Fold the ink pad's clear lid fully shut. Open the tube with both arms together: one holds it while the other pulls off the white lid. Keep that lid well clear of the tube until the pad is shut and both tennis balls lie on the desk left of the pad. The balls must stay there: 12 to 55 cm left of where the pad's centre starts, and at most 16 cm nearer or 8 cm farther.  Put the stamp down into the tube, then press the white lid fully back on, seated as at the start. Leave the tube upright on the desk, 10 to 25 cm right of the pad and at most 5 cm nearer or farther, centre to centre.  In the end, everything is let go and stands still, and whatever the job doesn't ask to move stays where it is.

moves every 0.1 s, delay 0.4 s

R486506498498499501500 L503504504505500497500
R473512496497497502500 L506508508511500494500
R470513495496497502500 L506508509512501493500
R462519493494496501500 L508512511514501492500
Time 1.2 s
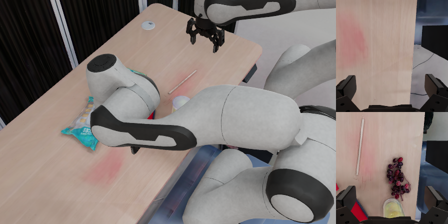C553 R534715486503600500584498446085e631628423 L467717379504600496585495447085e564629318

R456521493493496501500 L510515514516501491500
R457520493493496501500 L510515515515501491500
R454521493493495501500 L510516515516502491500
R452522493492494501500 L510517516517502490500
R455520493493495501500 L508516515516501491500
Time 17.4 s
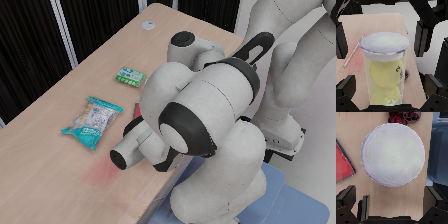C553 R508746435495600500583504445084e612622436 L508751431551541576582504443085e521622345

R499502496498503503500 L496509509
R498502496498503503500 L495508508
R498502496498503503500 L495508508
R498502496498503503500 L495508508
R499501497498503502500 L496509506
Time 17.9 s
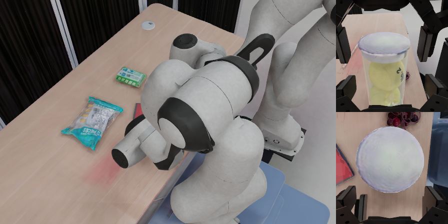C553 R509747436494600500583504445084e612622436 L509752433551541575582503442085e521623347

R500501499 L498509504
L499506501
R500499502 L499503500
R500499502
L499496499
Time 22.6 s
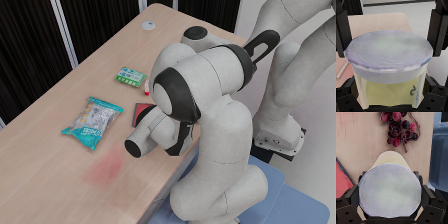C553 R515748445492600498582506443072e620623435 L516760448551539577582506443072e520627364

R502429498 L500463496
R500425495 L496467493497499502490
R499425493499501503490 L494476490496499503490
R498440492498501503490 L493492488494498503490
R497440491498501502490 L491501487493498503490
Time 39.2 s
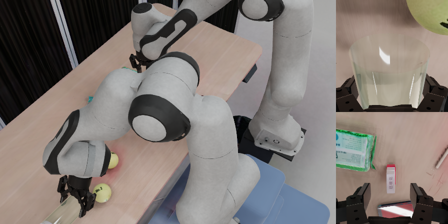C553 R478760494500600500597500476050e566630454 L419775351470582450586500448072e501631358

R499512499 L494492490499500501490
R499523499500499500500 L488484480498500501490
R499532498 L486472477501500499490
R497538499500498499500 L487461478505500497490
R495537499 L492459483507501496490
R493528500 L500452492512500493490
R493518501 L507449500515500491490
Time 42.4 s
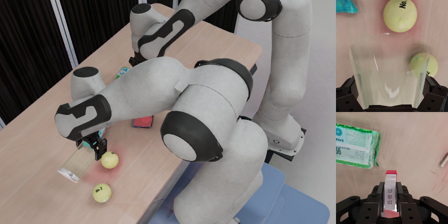C553 R476759493498600496597501477014e566630455 L435747394487597481584500446072e520622343

R508491493491500505490 L516498536505499496490
R509491492491501505490 L516499538504500496490
R508489490490501506490 L516499539504499496490
R508487489488501507490 L518498544505499495490
R509488491491501505490 L515498537504499496490
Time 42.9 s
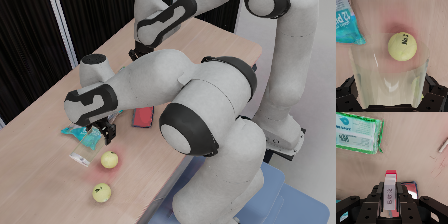C553 R475752491490598484597505476014e571628455 L441746408490598486584501445072e521622346

R510488491491501505490 L516498539504500496490
R510488490490501506490 L517498541505500496490
R509488488488501507490 L519497545505500495490
R510490491490501505490 L515497537505499496490
R510489491490501506490 L515497538504499496490
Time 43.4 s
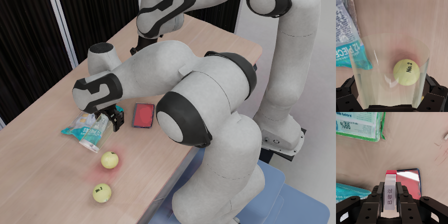C553 R475749489483594471596510474014e573628456 L447746421492599489584501445072e520623351

R509488490488502507490 L516497540505499495490
R509487488487502507490 L517497542505499495490
R510485488485502508490 L513497532504499496490
R510483487483502510490 L508498520503499497490
R509482486481502511490 L504498510502499497490
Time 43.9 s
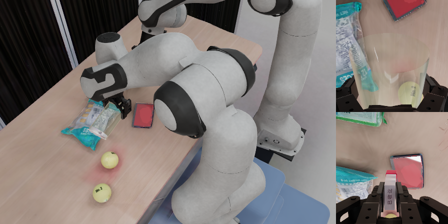C553 R474746486474587457595515471014e574627457 L453745435494600493583501445072e520625356

R510482486480502511490 L502497504502499497490
R510483487479502511490 L502496503502499497490
R510485487479502511490 L502496503503499497490
R509493492486502507490 L501496502502500497490
R508497493487501506490 L500497500
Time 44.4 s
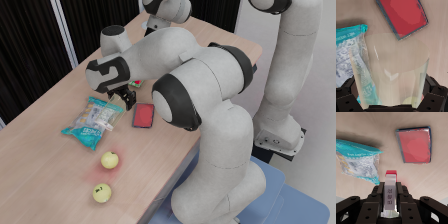C553 R474739482462569439592521466014e575627459 L456746442495600495583501445072e519626360

R506498492488501505490 L500498499
R505498491487501505490
R506501493490501503490
R506501494490501503490
R506500494490501503490
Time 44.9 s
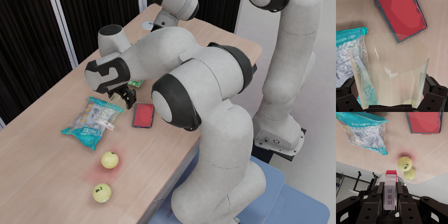C553 R475733478453549427588525460014e576628462 L456745443498600496584500446072e519626360

R506498493488501504490
R507500495490501503490
R507504496493501501490
R507506498496501499490
R506506497
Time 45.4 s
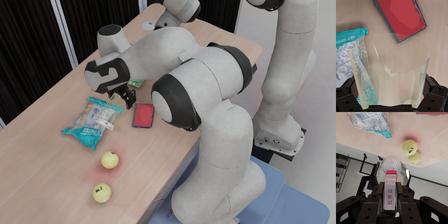C553 R475729476449534421586526456014e575629464 L456745443498600497584500445072e519626360

R506505497
R506505497
R506505498
R504504498
R502502498
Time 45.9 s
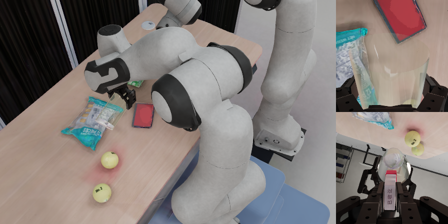C553 R475729476448531420585526454014e574630465 L456745443498600497584500445072e519626360

R500501498
R499500498
hold
hold
hold
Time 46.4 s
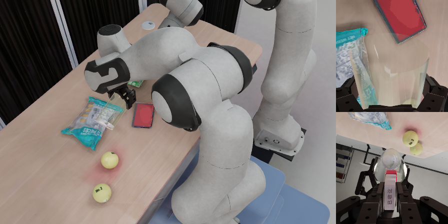C553 R477731475448530420585525454014e574630466 L456744443498600497584500445072e519626360

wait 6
R492503489
R485507477501500499490
R478513466
R475517458
R482516467
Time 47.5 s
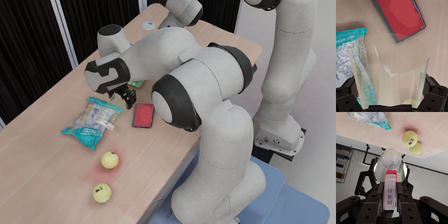C553 R476730475448530420585525454014e573630465 L456744443498600497584499445072e519626360

R484516472
R485516476
R484516477
R483516474
R483516473
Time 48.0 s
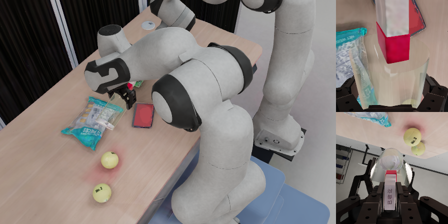C553 R469734462449531420586524454014e571630462 L456744443498600497584499445072e519626360

R482516473
R487513482
R492509491502499502490
R495506499502500503490
R496504503502500503490
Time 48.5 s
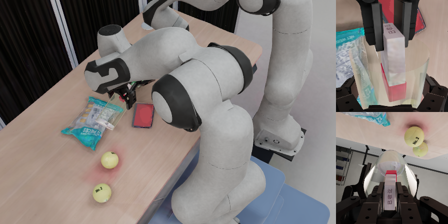C553 R463738452448531420586522453014e567631461 L456744443498600497584499445072e519626360

R496504503502500503514
R497504502502500503513
R497504502502500502513
R497503501501499501505
R498502501
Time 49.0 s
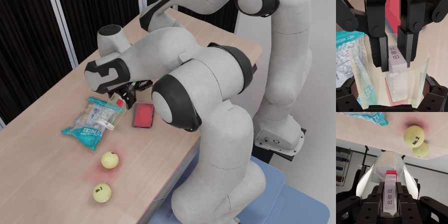C553 R461739450448531420585523453018e566632461 L456744443498600497584499445072e519626360

R498501500
hold
hold
hold
hold
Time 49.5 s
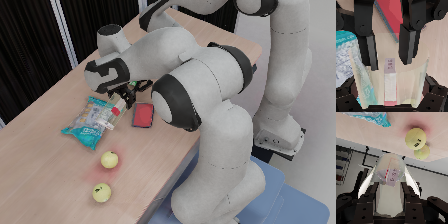C553 R460740450448531421585524454027e565632461 L456744443498600497584499445072e519626360

hold
hold
hold
R510495512
R518490524
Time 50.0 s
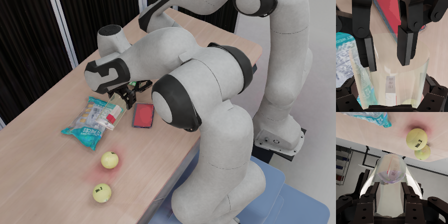C553 R460740450448531421585524454027e565633461 L456744443498600497584500445072e519626360

R518490523
R522486529501500499500
R526484531503500497500
R524483526504500496500
R524486527508502491500
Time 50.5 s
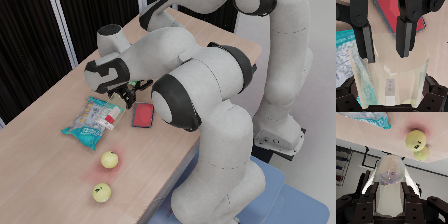C553 R463740456448532421585525453027e566632462 L456744443498600497584500445072e519626360

R524490527512504486500
R525494528516505482500
R526495529518506481500
R527496529519507481540
R527498528519507481540
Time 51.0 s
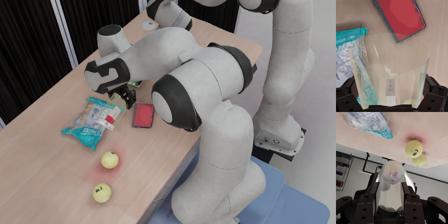C553 R468739468449541424586524455027e570630463 L456744443498600497584500445072e519626360

R528499527519507481540 L505497509506500497490
R528500527519508481540 L511494517512501493490
R527501528519508481532 L516490523518501489490
R527501528519508481520 L519487525520501488490
R527501528518508482508 L520485525521501487490
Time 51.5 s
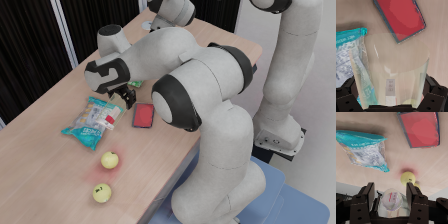C553 R475740482457569442588516455053e577627458 L456744444499600498584500445072e519626360

R527501529518508482500 L520484525522501487490
R527501529519508483500 L521484526522502487490
R526501530519509483500 L521485526522502487490
R525504531519509483500 L522485527521502487490
R525508532519509483500 L522485528521502487490
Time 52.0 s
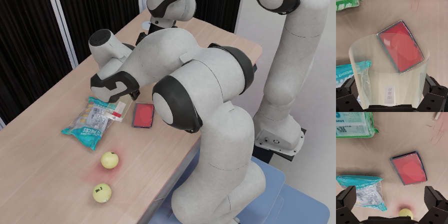C553 R482742495473590465587507452084e580625456 L463741454516596525583501444072e519625359

R522518529516508487500 L522489527519502487490
R519528527513507490500 L522493526516502488490
R517539525510506491500 L520497526515503489490
R514534517507505493500 L515500520510503491490
R511538513504504495500 L516505524510503491490
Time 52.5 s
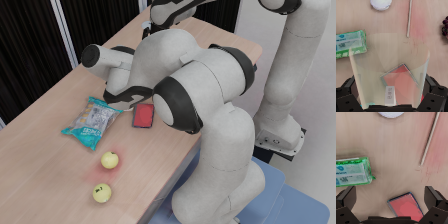C553 R491745510493599492584501446084e579626456 L471735466531579553583505444072e519625359

R509539511503503497500 L517508529511503490490
R509543512502503498500 L520510536513503490490
R509535510502503498500 L516509532511503491490
R510537510502502499500 L517513535511503491490
R510537511 L518514539512503490490
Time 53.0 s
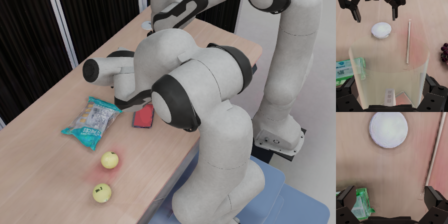C553 R494757516499600498583500444084e574628460 L476736471538568563583505444072e518626361

R510540512 L521517544514503490490
R510533510 L516514538511503491490
R509529508 L514521535510503492490
R507524506 L512524533510502492490
R505520505 L511525531510502493490
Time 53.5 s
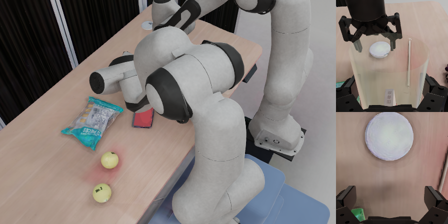C553 R496773520500600500582500443084e566633466 L485742482545554572582506444072e514631370

R503513504 L508518525508502494490
R503512504 L504516520506502495490
R502512504 L501513516505502496490
R502513505 L500511513504501496490
R501513504 L500511512504501496490
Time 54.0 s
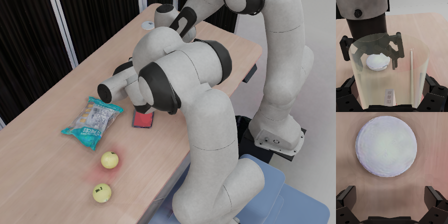C553 R498781521500600500582500443084e562637469 L489751489548546575582506443072e511636378

R500511504 L501507512504501496490
R500507503 L502505512504502496490
R499503502 L502504512504502496490
R499501502 L502504512504501497490
L502505512504501497490
